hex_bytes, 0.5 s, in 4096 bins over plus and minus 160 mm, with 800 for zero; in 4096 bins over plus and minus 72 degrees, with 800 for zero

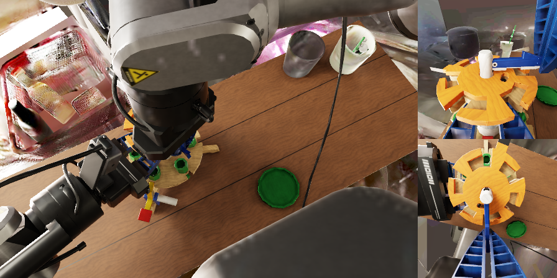R -41 520 186, 0 100 -3, 70 2 71, 6. L -85 587 233, 70 17 69, 70 0 -71, 24. Camera 878, 0 93 36, 100 0 0

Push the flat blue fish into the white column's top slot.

8417FF805800800800FFF800800800800800800FFF
